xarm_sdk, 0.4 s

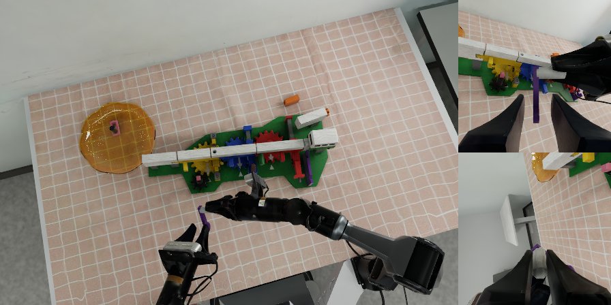R 277 108 252, 31 84 -44, -19 -40 -90, 15. L 233 155 239, 74 -52 -43, -33 -83 44, 30. Camera 167 97 1180, 25 -7 -97, -27 -96 0
right.set_servo_cartesian([277.3, 108.2, 252.4, -116.2, 2.3, -21.3])
right.set_gripper_position(126)
left.set_servo_cartesian([232.6, 155.1, 238.8, 134.4, -51.9, 17.2])
left.set_gripper_position(248)

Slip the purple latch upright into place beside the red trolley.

right.set_servo_cartesian([277.2, 108.2, 252.4, -116.2, 2.3, -21.2])
right.set_gripper_position(0)
left.set_servo_cartesian([251.5, 139.3, 222.9, 134.9, -50.6, 16.3])
